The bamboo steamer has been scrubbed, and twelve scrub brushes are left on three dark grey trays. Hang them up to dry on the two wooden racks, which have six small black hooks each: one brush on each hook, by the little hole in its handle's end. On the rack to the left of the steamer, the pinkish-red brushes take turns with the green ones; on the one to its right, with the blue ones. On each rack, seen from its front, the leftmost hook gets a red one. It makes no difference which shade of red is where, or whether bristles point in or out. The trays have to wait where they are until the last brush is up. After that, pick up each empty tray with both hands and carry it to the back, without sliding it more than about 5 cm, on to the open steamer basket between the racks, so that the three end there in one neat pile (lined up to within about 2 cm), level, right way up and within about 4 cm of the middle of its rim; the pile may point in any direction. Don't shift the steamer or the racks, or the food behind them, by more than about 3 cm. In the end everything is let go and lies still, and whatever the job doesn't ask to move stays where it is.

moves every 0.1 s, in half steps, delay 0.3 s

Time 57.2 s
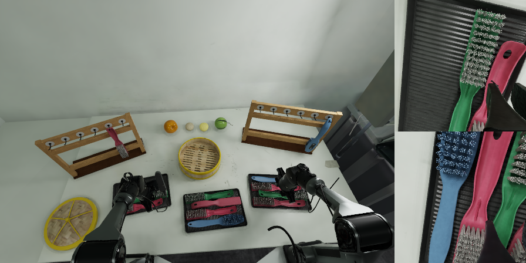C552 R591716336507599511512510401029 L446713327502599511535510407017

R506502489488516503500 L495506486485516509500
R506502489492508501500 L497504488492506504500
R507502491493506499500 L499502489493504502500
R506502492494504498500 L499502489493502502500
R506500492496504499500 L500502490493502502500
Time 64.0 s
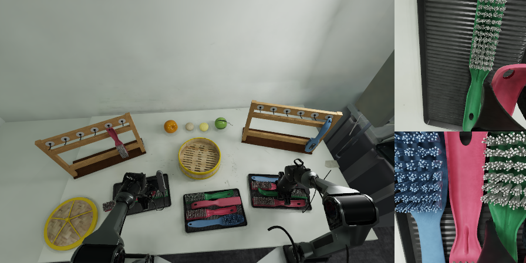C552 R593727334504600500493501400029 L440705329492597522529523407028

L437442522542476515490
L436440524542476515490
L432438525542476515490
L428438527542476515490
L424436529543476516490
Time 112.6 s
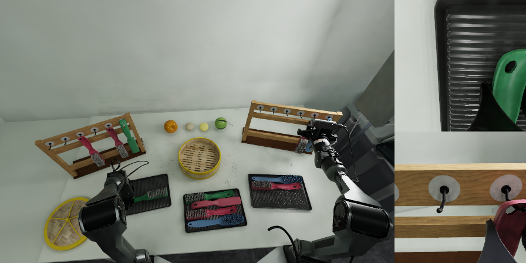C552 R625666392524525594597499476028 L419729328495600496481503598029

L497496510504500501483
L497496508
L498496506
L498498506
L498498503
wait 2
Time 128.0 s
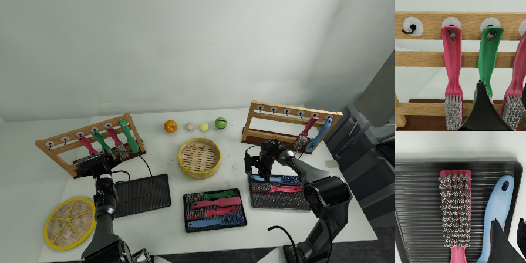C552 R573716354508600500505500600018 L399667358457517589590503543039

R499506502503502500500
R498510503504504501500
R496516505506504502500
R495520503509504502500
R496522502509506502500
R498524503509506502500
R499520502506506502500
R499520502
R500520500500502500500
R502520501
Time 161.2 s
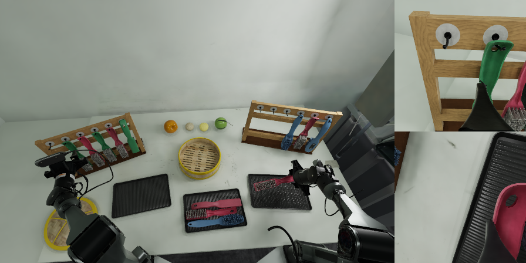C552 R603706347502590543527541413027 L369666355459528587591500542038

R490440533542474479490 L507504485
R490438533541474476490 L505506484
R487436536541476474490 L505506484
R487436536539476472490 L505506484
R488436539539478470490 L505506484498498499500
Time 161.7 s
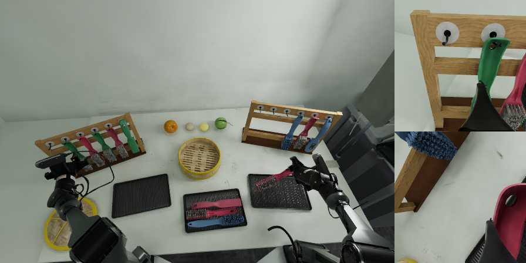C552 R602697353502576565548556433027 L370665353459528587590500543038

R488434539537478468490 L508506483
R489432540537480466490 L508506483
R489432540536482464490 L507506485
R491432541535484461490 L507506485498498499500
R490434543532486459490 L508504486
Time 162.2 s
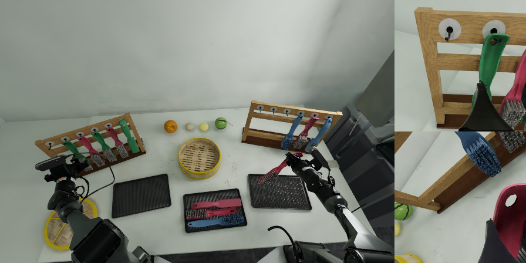C552 R600687362504559581570556456027 L370666351458528586590500544038

R489434547532488456490 L507504485
R492430549530492458490 L507506485
R496430550529498457490 L507506485498498499500
R496432550529500454490 L507506485
R499448534520500468490 L507506488
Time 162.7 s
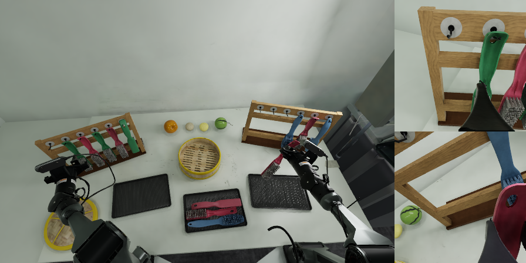C552 R597678371507541591588540475027 L371665349457528586589501545038

R501452531518502471490 L505506487
R499454530515504474490 L506506489
R498454532517504472490 L506506489
R501460521512504481490 L507506491
R504466518511504483490 L506506489498498499500
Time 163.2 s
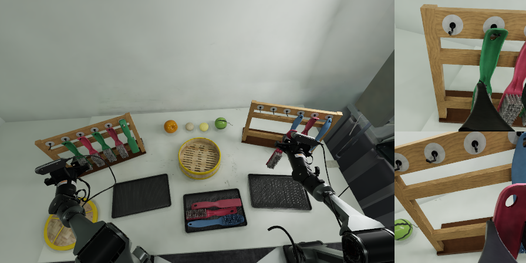C552 R596671379514529595596519480027 L371665348456528585589501545038

R502470517510504485490 L506504492
R504472518510506487490 L505506491
R503470515510506487490 L502506491
R503470515510506487490 L503508490
R503470515510506487490 L503508490
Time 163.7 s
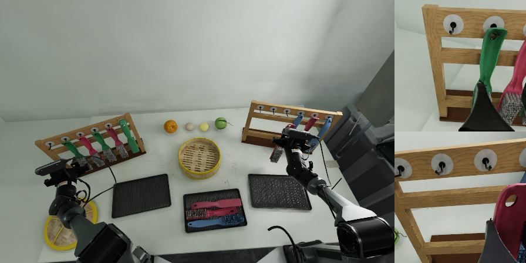C552 R596668384519523595598507479027 L372665347456528585589501546038

R505472514509504489490 L503508490
R502474507508504493490 L502506491
R502476501507502498490 L503506492
R501476498506502499490 L502506494
R501476498507502501490 L502508494
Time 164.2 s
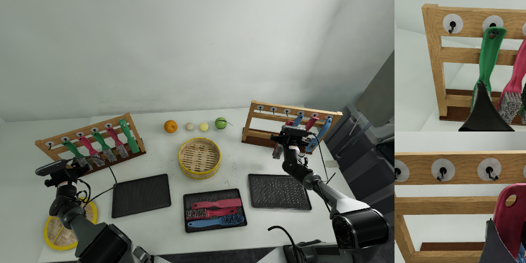C552 R596667387523520595597499477027 L372665346456528585589501546038

R501476498507502501490 L502506494
R501480498 L501504496
R501484498
R501488498
R501490498
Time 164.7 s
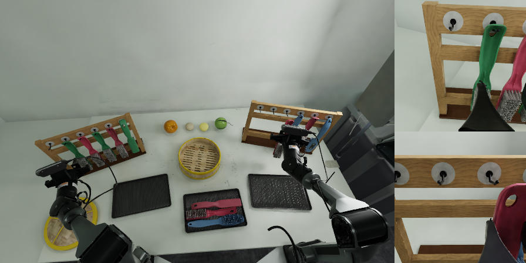C552 R596666388524518595597498476027 L373666346456529585589500546038

R501494498
hold
hold
hold
hold
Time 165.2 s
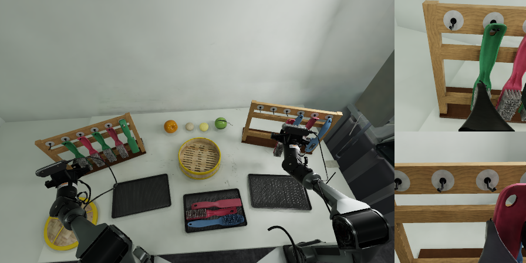C552 R596664387524517596597499476027 L373666346456529585589500546038

R496500505
R494500511
R494502511
R495506516
R496512518
R496512518
R499514517
R501516518
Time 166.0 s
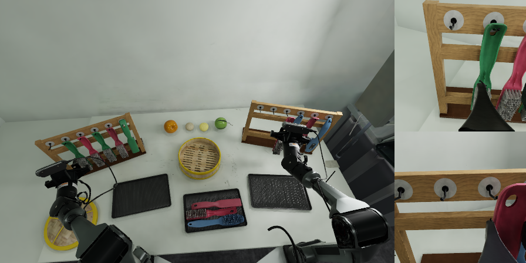C552 R596662389524515596597501475027 L373666346456529585589501546038

R502518514
R500516510
R499514507
R501512506
R501512506
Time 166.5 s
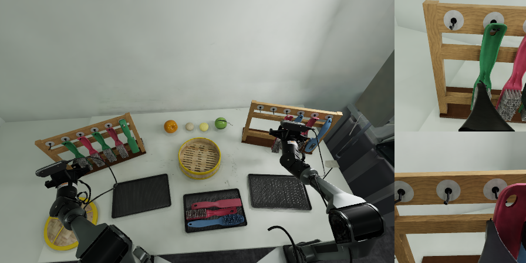C552 R595663392524516596597500476027 L373666346456529585589501546038

R501512506
R502510504
R502506501
hold
hold
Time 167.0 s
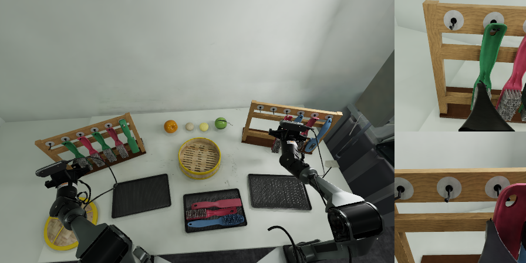C552 R595664392524516596597499476027 L373666346456529585589501546038

hold
R502508501
R504512501497498500490
R503508505
R503504510
R502502514
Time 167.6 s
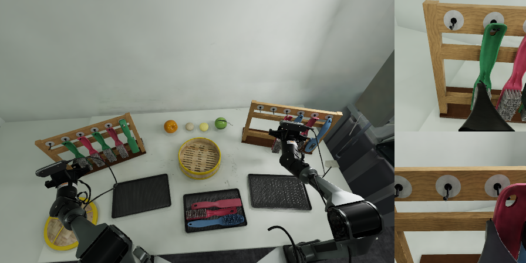C552 R596664393524516596597499476028 L373666346456529585589501546038

R503500515503502500490
R506500515
R507500511
R508498509
R507500511
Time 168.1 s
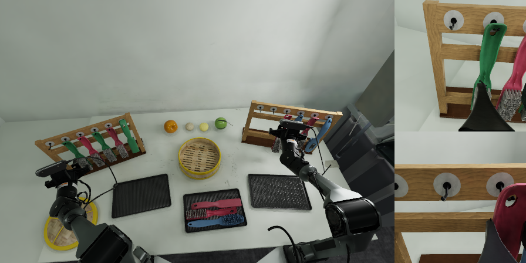C552 R596666395523518596597499477028 L373666346456529585589501546038

R507500508
R507500508
R507500511
R507500508
R506498505
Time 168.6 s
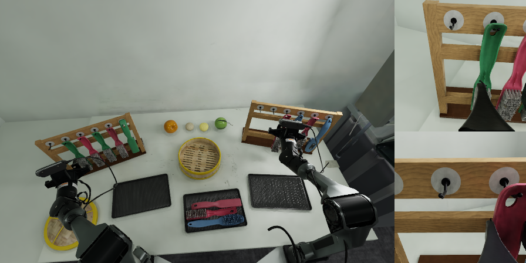C552 R597668397523518596597499477028 L373666346456529585589501546038

R504496501
R504496501
R503496500
R503496500
R503496500
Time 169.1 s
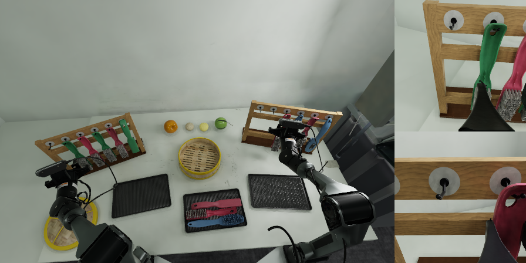C552 R597668398523517596597499477028 L373666346456529585589501546038

hold
hold
hold
hold
hold
R500500500500500500514
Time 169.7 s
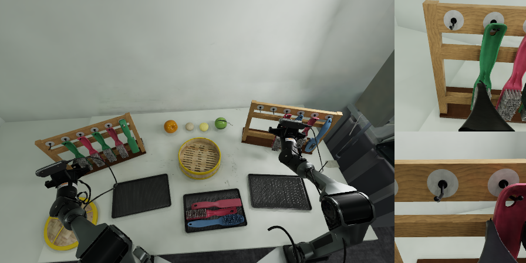C552 R598668398524516596597499476028 L373666346456529585589501546038

R500500500500500500512
R500500500500500500508
hold
hold
hold
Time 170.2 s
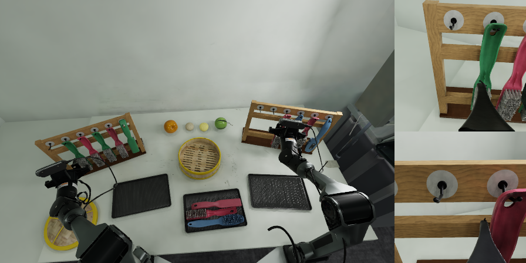C552 R598668398524516596597499476038 L373666346456529585589501546038

R497502490
R495502481
R490502457
R485500435
R477500429491486498500
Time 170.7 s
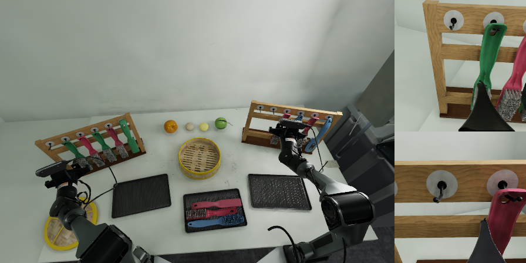C552 R598668397524516596597499476038 L373666346456529585589501546038

R473502431481474498500
R457510431474464495500
R446520430471458492500
R458522447478468493500
R454526449479470491500
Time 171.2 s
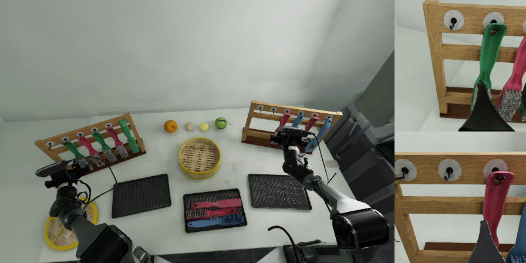C552 R593667385514522596599499485038 L373666346456529585589501546038

R448526444479468491500
R454522451482474494500
R448526449481470492500
R438528446479466491500
R447526454482470491500
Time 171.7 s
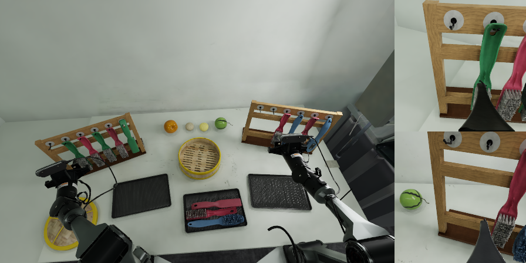C552 R584669374495535594599493508038 L373666346456529585589501546038

R444530451480468490500
R437532448479466488500
R446528455483470489500
R443526453482470491500
R437526451481466488500
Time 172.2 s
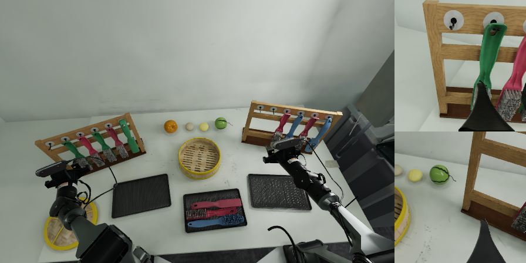C552 R573673366480546586595489528038 L373666346456529585589501546038

R449520458485472490500
R446520458484470488500
R439520455481466485500
R453516463484472488500
R450524461483472486500
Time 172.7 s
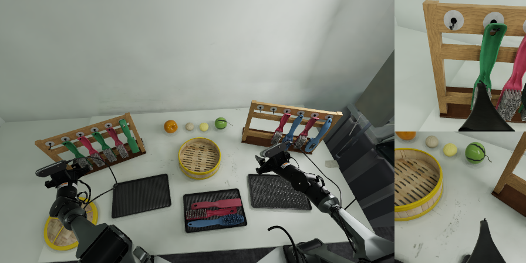C552 R562678358467557575587488547038 L373666346456529585589501546038

R442532457481468482500
R430538453476462479500
R428540449474460477500
R431540449476460476500
R431540449477460474500
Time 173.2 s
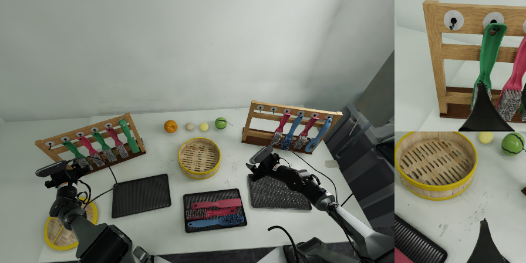C552 R550681350458568560573486567038 L373666346456529585589501546038

R433540450478460473500
R433542450478460473500
R433542450478460473500
R433544450479460471500
R459532465486472479500
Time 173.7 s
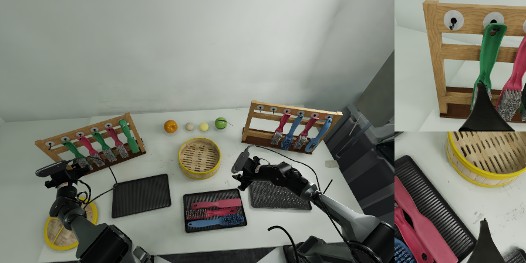C552 R535688341456582536548487587038 L373666346456529585589501546038

R461532465487474477500
R452536460487470475500
R462530468489474479500
R460536464490474477500
R454540461490472474500
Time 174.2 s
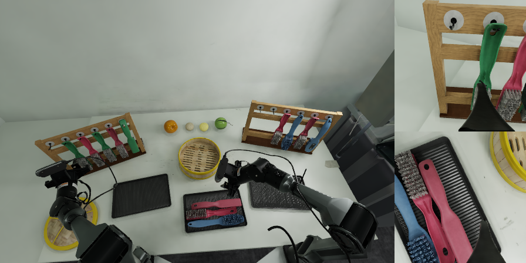C552 R522694335463591519527491596038 L373666346456529585589501546038

R462534468491476475500
R463538466491476475500
R465540467491476475500
R463542469493476474500
R478530476495484481500
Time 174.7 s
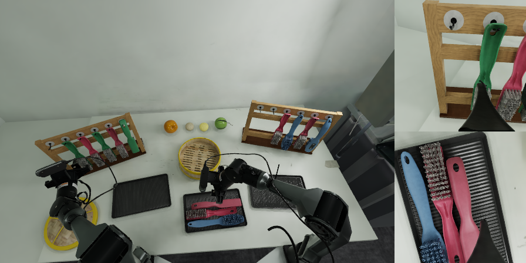C552 R512700329473596508509494599038 L373666346456529585589501546038

R489528481494488482500
R494528485495490483500
R495530483495490483500
R497528485495492483500
R500524487495494486500
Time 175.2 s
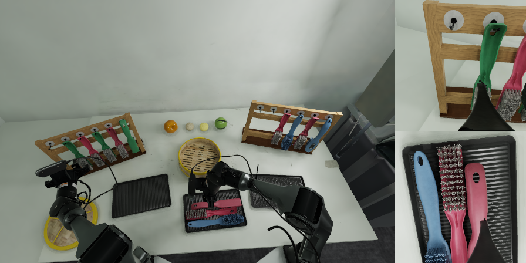C552 R505707326484599503497497600038 L373666346456529585589501546038

R501520488497494488500
R501518488497494488500
R500518487497494488500
R501518488497494488500
R506512489496496489500
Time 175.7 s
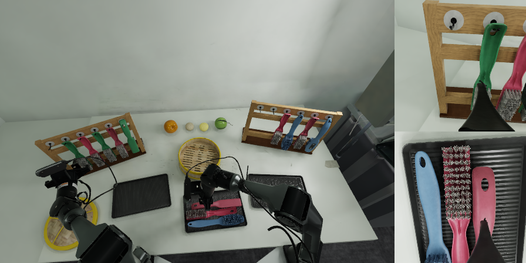C552 R503711325489599501493498600038 L373666346456529585589501546038

R507508491496498492500
R509504492498498493500
R508502493499498494500
R508502493
R508504493497498495500
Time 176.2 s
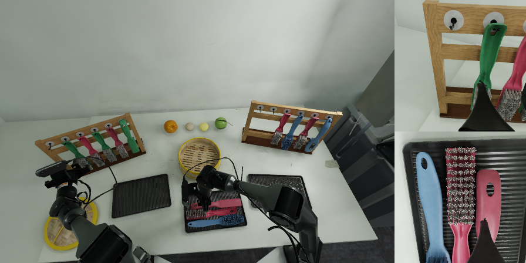C552 R502713324492600500491499600038 L373666346456529585589501546038

R508504493
R505502497
hold
hold
hold
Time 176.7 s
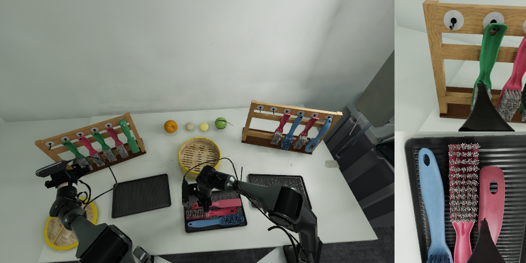C552 R503713323495600499490501600038 L373666346456529585589501546038

hold
R497504498503502502500
R495510496505504507500
R493514492505504509500
R489512494507504513500
R490508497505504509500
R490508500503502505500
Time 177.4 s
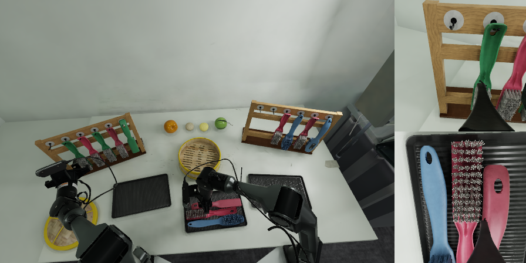C552 R503715322495600499491500600038 L373666346456529585589501546038

R494506501
R497506500
R497506500
R498504499
R498504499
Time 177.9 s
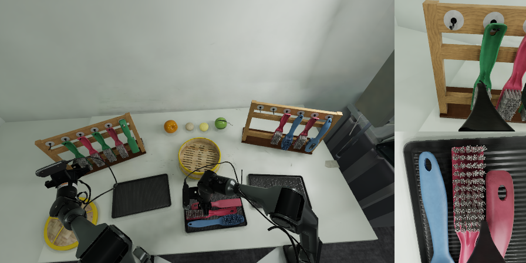C552 R502717322491600501492498600038 L373666346456529585589501546038

R498504499
R497504500
hold
hold
hold
hold
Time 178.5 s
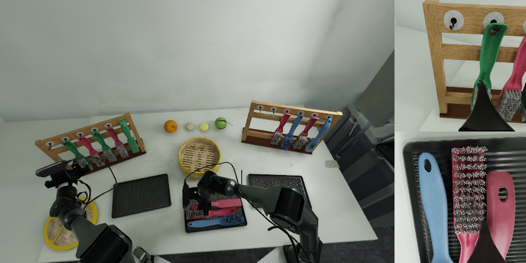C552 R502717322491600501492498600038 L373666346456529585589501546038

hold
hold
R500502503
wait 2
R499506502498502499500
R499512502
R499514502498502496500
R499514502
R499512502498500496500
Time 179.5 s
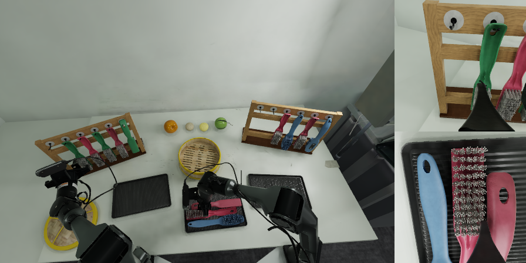C552 R502719322492600501493498600038 L373666346456529585589501546038

R498512503
R499516502
R501520498497500495500
R501520498
R500500500500500500500
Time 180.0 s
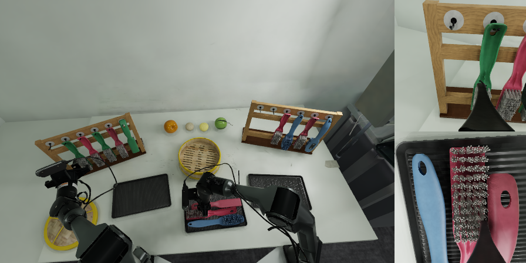C552 R502721322493600501493499600038 L373666346456529585589501546038

R500500500
hold
hold
R501488498
R500474500
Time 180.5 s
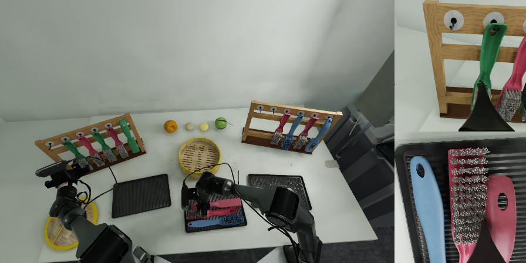C552 R501721322493600501493499600038 L373666346456529585589501546038

R495468471500498497479
R488464445501498496479
R484464429502498497489
R488468447
R490478457502498497500
R494488462
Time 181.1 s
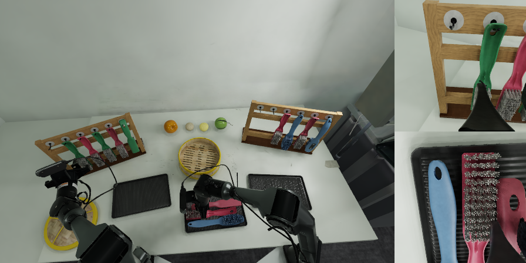C552 R500718316495600501491499600018 L373666346456529585589501546038

R494490465501498496500
R493492467
R497492472501500496500
R497494478
R496494482501500496500
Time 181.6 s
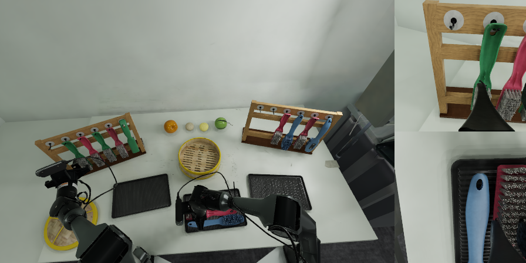C552 R498716307497600502489498599018 L373666346456529585589501546038

R498496483
R498496483
R498496483501498496500
R499496489
R499496494
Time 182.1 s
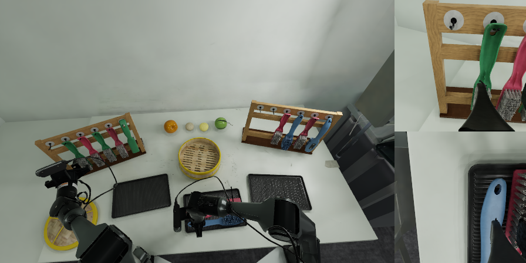C552 R497716303499600503489497599018 L373666346456529585589501546038

R501496498
R502494501
R502494501
R502494501
R500496500
hold
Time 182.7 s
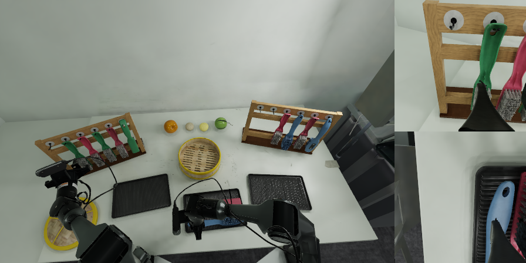C552 R496717302500600503488497599018 L373666346456529585589501546038

hold
hold
hold
R503504502499502504500
R505510504
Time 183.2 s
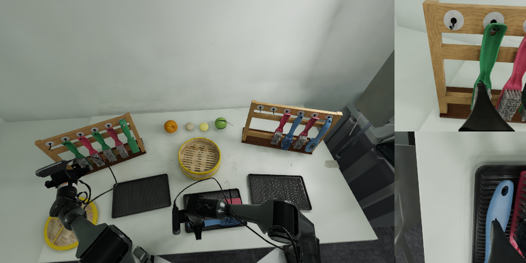C552 R497716302501600503488497599018 L373666346456529585589501546038

R506510505
R502508504498500509500
R502508507497500510500
R502504507497502510500
R502504507497502510500
R502506507497502510500
R501504506497500510500
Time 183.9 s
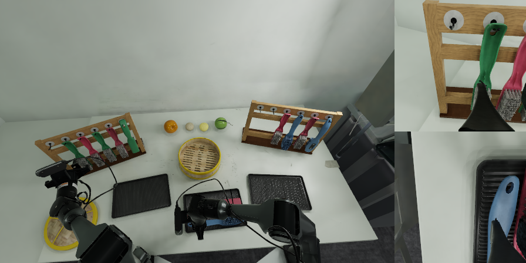C552 R498719302499600502489498599018 L373666346456529585589501546038

R498506503499500512500
R497508500497500513500
R497508500499500512500
R496510502498500509500
R496510502499500504500
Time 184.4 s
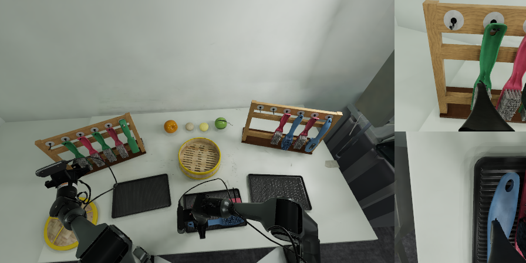C552 R499722303495600501489498599018 L373666346456529585589501546038

R496510502
R499508502
R499506502
R499506502
R500506500
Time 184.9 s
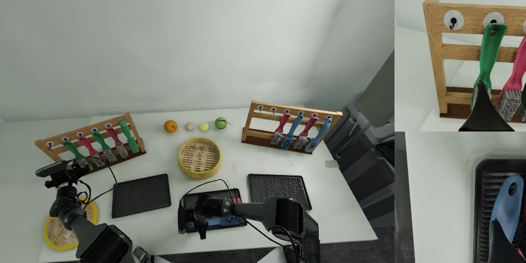C552 R499723303493600501489498599018 L373666346456529585589501546038

R500506500
R500504500
hold
hold
hold
hold
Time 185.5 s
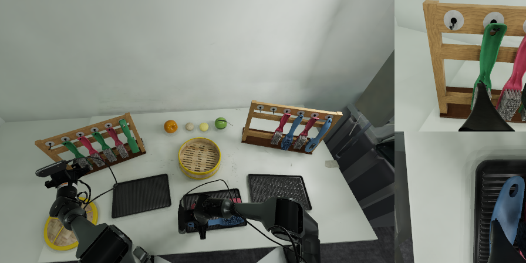C552 R499724303492600501489498599018 L373666346456529585589501546038

R497500500501500493520
R494500501501500486520
R492498501502502481510
R496498499503502480500
R497498498503502480500
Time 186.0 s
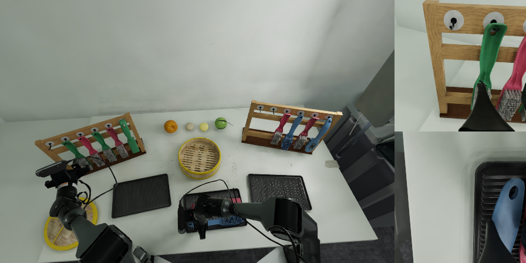C552 R498724303494600500489499599036 L373666346456529585589501546038

R496500499503502480500
R498504499502502484500
R501508498501500488500
R503506500501500493500
R503504500
